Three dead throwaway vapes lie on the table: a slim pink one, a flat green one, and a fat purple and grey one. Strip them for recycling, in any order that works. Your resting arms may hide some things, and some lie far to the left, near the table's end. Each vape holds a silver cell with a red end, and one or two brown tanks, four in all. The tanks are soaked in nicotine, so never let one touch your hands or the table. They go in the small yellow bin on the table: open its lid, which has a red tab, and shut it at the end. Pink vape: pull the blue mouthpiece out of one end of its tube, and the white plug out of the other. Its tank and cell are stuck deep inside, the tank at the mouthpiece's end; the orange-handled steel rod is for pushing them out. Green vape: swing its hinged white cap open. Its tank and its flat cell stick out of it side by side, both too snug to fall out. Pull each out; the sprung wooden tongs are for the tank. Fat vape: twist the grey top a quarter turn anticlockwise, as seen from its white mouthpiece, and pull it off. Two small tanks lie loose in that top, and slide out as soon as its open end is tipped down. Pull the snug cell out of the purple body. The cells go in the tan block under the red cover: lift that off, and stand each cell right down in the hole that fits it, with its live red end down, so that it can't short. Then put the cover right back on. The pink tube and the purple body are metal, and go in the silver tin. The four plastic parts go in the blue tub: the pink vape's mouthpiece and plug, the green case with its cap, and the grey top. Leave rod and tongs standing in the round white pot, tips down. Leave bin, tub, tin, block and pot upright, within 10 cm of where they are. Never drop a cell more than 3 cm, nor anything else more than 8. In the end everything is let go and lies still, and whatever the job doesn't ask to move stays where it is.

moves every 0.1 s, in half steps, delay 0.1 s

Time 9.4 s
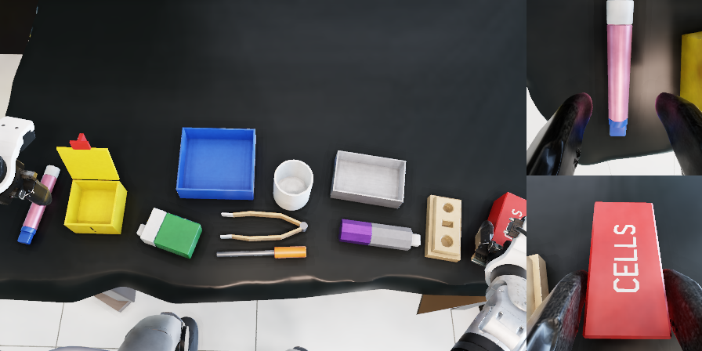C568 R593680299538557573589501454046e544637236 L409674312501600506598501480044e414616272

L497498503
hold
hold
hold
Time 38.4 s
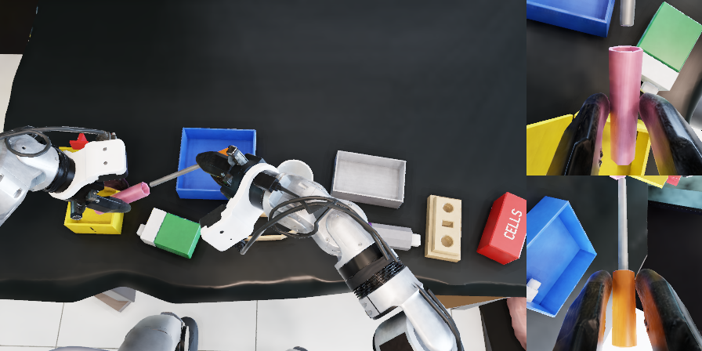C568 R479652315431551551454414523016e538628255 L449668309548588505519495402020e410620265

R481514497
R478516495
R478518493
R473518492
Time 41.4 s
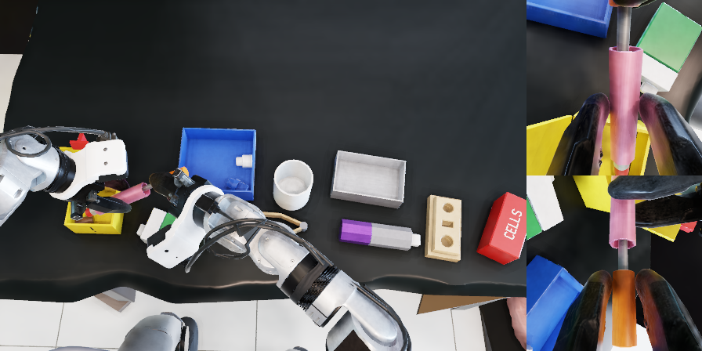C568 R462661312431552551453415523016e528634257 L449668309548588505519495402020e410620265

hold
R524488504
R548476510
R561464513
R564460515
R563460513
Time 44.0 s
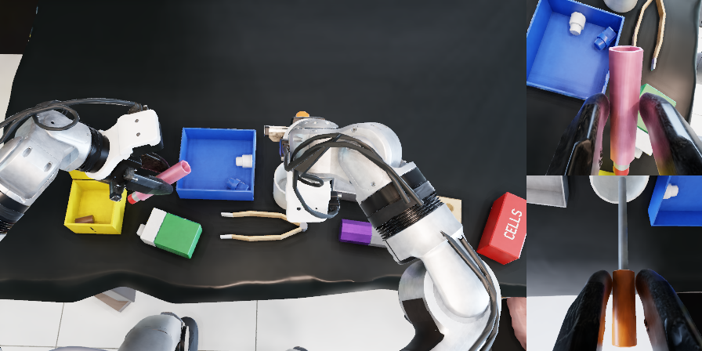C568 R511648320499586550400498501016e539606263 L468657313562578503522487403020e418621273

R509556496503504497490 L535490508495498489490
R507556496 L535490508496498491490
R510556498506504499490 L535490508496498491490
R509532502506504499490 L535490510496498491490
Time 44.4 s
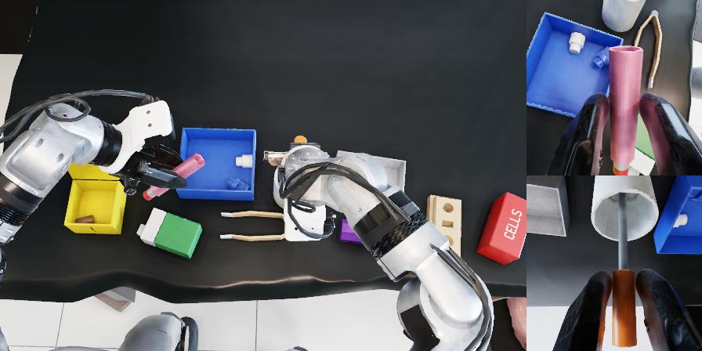C568 R511660317499586550400498501016e540611262 L473655314566575503523484404020e421622275

R508508506 L535492508496498493490
R509494510504504499515 L535490508496498493490
R508494508502502500515 L535490508494500493490
R510494506502502500511 L535490508494500491490
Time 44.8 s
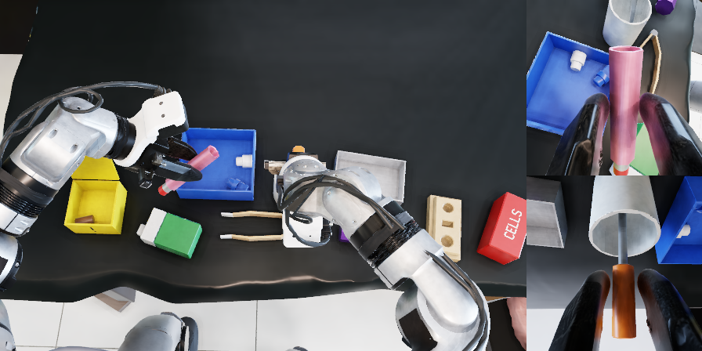C568 R511661318499586551400498501029e540613261 L478654316569573503524481405020e425622277

R512494505 L535492508494500493490
R509466494 L534492504496500493490
R505440480 L532492504497500495490
R497430472501500504500 L528492503497500495490
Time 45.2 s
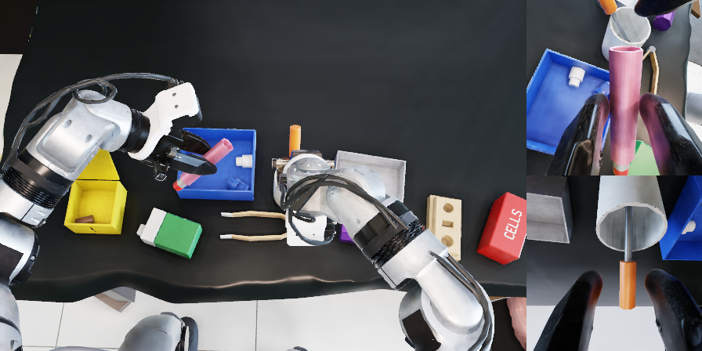C568 R513654316501585553400499503030e542612259 L483653318571570502525478406020e429622279

R490448476506502517500 L530490505496500493490
R488464485513504528500 L534490504496500493490
R486474495520506536500 L538488505496500493490
R482476501522506540500 L538486505498500492490
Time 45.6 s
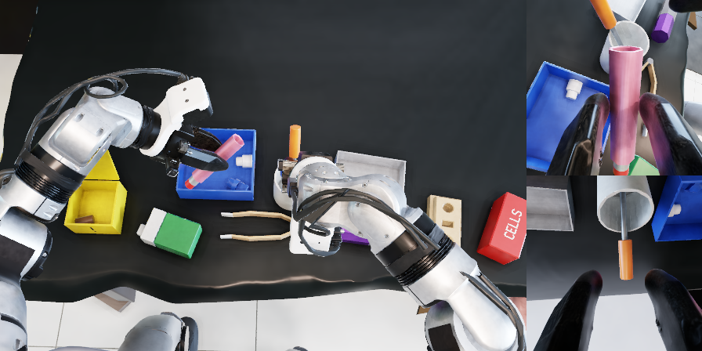C568 R512649313490581558401484505030e547612255 L488652319573568501525475407020e432622281

R483474506524506539509 L538486503498498492490
R482472509524506539509 L540484502496498493490
R478472512524508539505e509536471 L540482502496500493490
R476472512524508539500e504538474 L540482502496500493490
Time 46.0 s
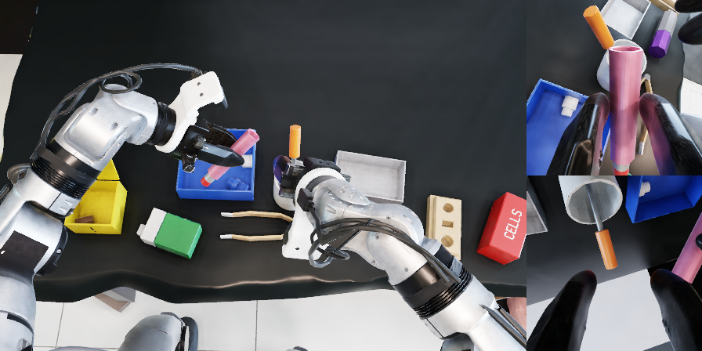C568 R509647313477571567407463506038e550616250 L492651320575566502526472408020e436622282

R475468515524508537500 L527488499499502494490
R475466517521506534500 L518490498
R479474514517506527500 L512492497
R484480510512504522500 L512490497
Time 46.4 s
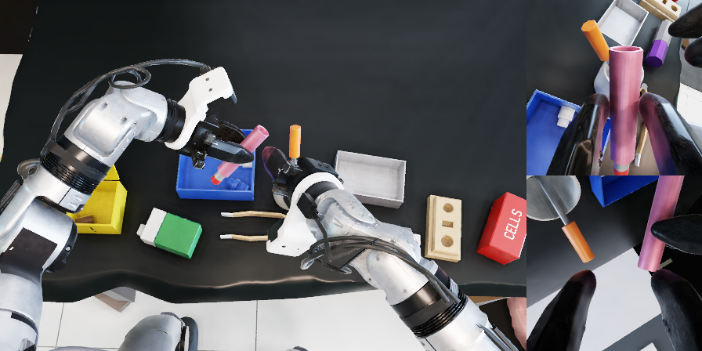C568 R505643316466556576417444505038e550621247 L494650320576565501527471408020e438622282

R485484508510504516500 L512490497
R485484508508502516500 L512490497
R485486506508502516500 L509494496
R487488507508504516500 L505498497
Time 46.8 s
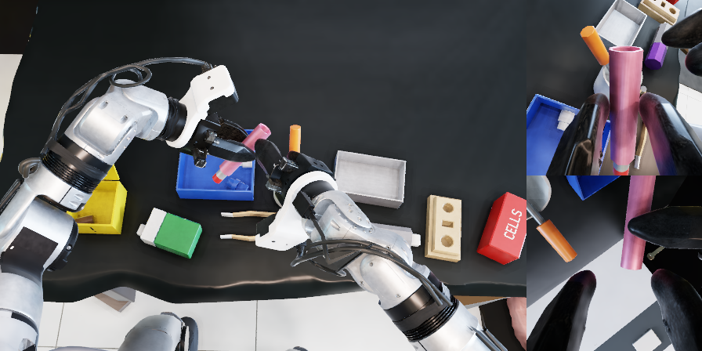C568 R502642317462549579423436503038e549624246 L495649320577564501526471408020e438621283

R489490507507504513500 L503498497
R493490504506502507500 L504498499
R498494500
hold
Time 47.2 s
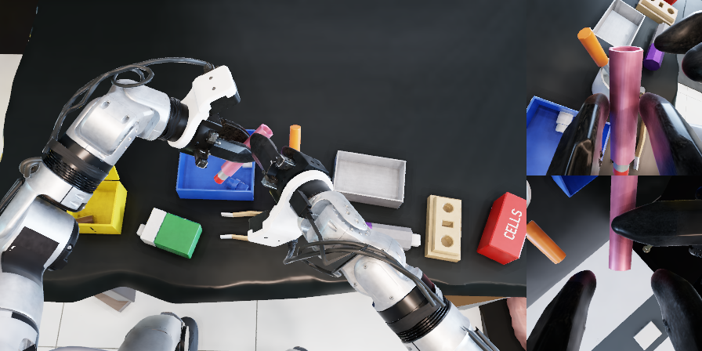C568 R501641318462546580425434503038e548625246 L496649320577564501525471408020e438621283

hold
hold
hold
hold
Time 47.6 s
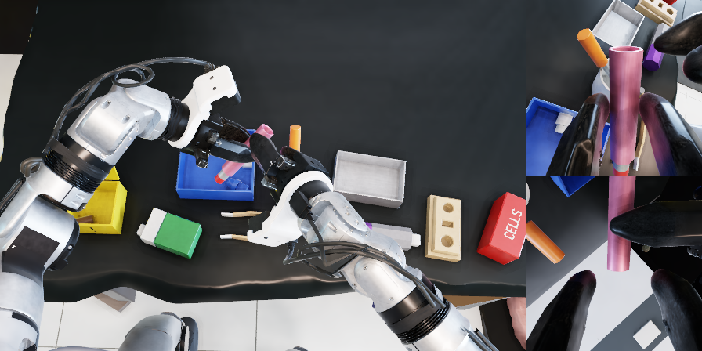C568 R501640318462545580426433502038e548626247 L496649320577564501525471408020e438621283

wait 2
R493510512
R486522526499500502500
R484532535
R485536537496500501500
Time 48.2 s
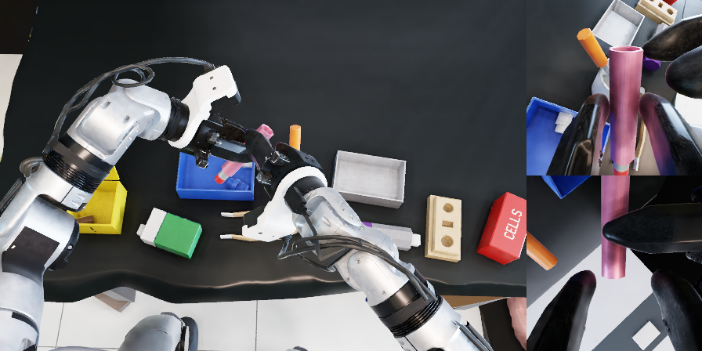C568 R498643321460544580427431502038e546627248 L496649320577564501525471408020e438621283

R492526525
R499516511
R500506502497500497472
R498502500500498498472
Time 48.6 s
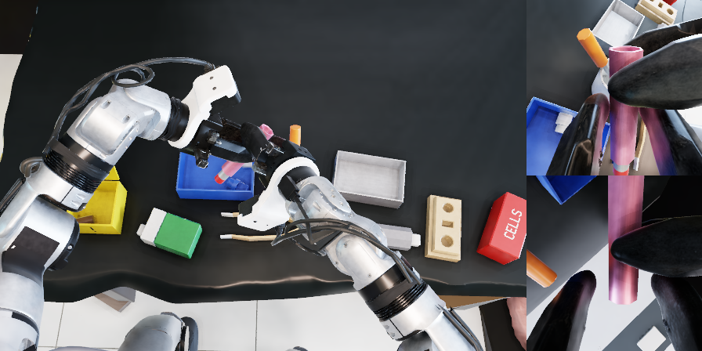C568 R498645324461545580427431503023e543627251 L496649320577564501525471408020e438621283

R498504500500500498484
R496502499500498500491
R496502499500498498491
R496502499500498500491
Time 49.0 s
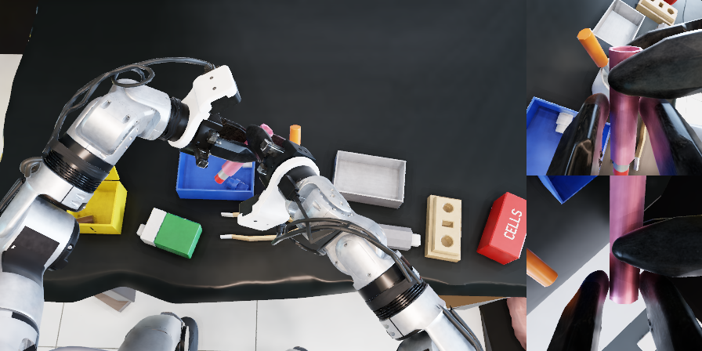C568 R498646324461545580427432503020e543627251 L496649320577564501525471408020e438621283

L500500498500500500515
L500500498500500500515
L500500500500500500510
R502498501
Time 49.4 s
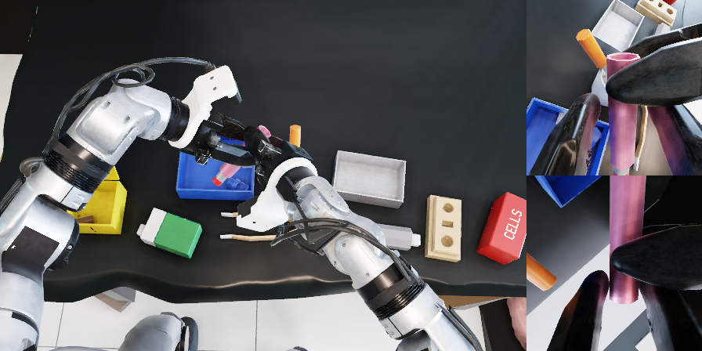C568 R497646324460546579427432502020e543627251 L496649320577564501525471407033e438621283

R502498501
R502498501
hold
L475482500501498496500
L452464500502498493500
L460466496502500493500
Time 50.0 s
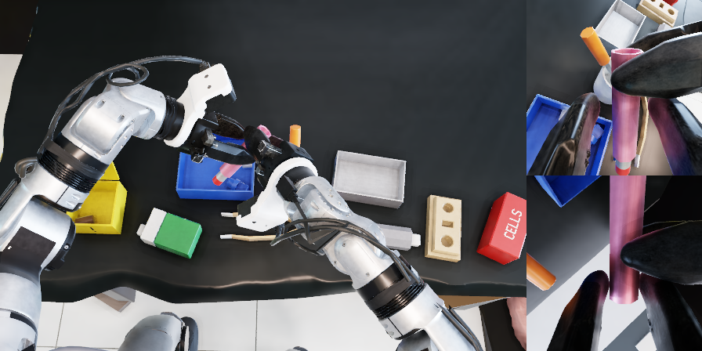C568 R497646324460545580427432502020e543627251 L490646321578563502526472408033e435622281

L476482494508498483500
L482498492512494474500
L480502495518492466495
L484500496522492464495
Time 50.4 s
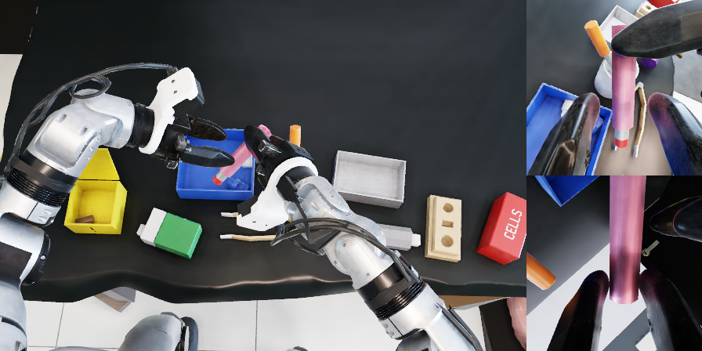C568 R497646324460545580427432502020e543627251 L487647318585553507525471408032e429626276

L484506494522488465500
L487512491522486465500
L489516490520484466500
L489516490519484470500
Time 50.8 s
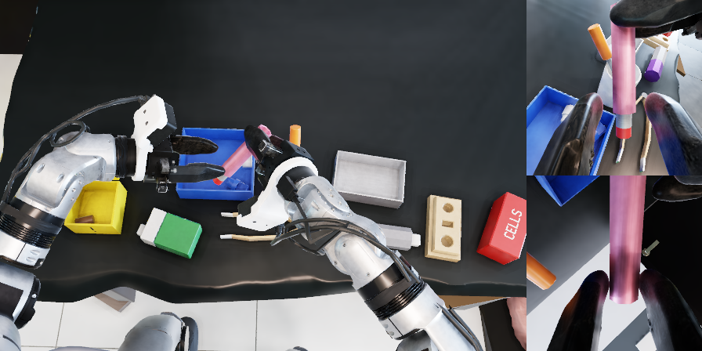C568 R497646324460545580427432502020e543627251 L484652316592533519528475407029e425635266

L490512492515488478500
L490514494511490485500
L492518494508492490500
L494520491506494490500
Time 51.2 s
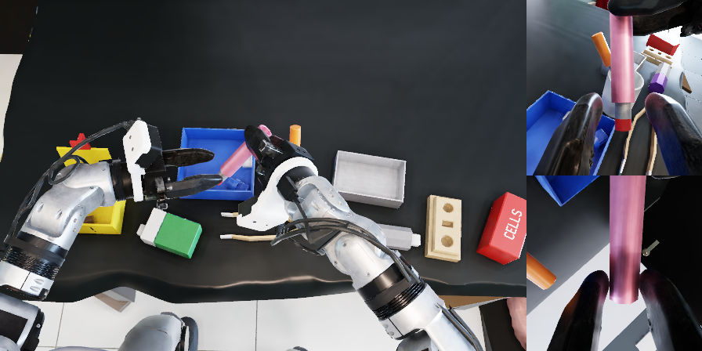C568 R497646324460545580427432502020e543627251 L482654315594520527531477408029e425640260

L494518491504494493500
L496518491502496493500
L495518489502496493500
L495518489502496493500
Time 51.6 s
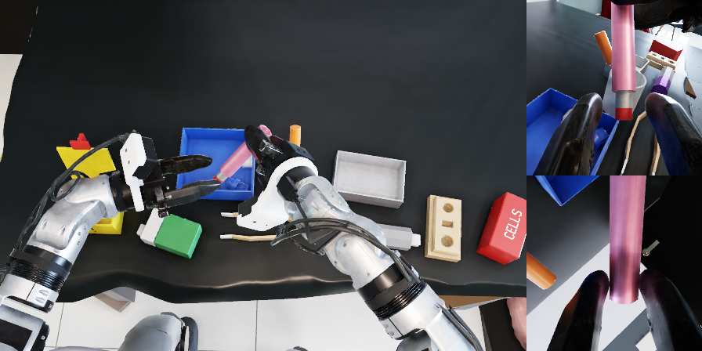C568 R497646324460545580427432502020e543627251 L482657314594514531534478408029e426642256

L496514491
L498510492
L500508494
L500508494
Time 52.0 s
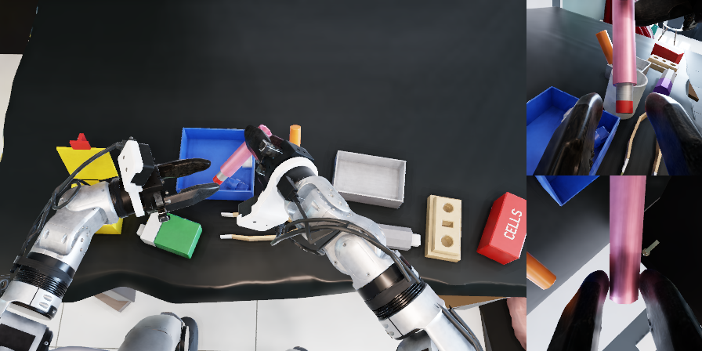C568 R497646324460545580427432502020e543627251 L481657314594512532534479409029e427643255

L500508492
L500506492
L502504493
L503500495
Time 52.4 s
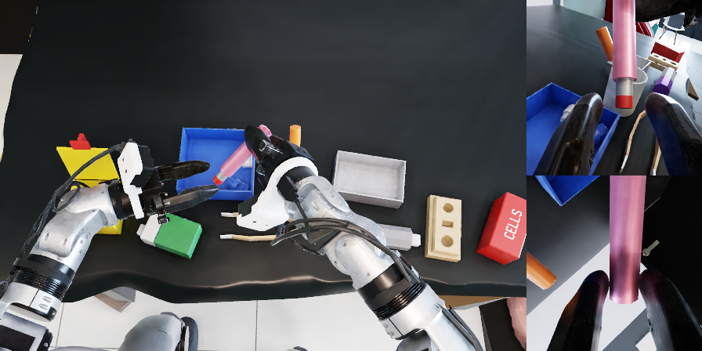C568 R497646324460545580427432502020e543627251 L481658313594512532534478409029e427643255

hold
hold
hold
hold
